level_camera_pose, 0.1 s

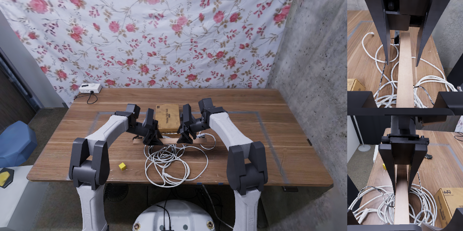R 15 684 526, -87 49 5, 2 -8 100, 53. L -73 711 523, 89 46 0, -1 1 -100, 26. Camera 837, -1 71 70, 100 2 0
R504671382413549505502492600053 L482678381589546500499501400026

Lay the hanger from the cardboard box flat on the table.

R503677380413550502502499600053 L482678381589545500499500400000
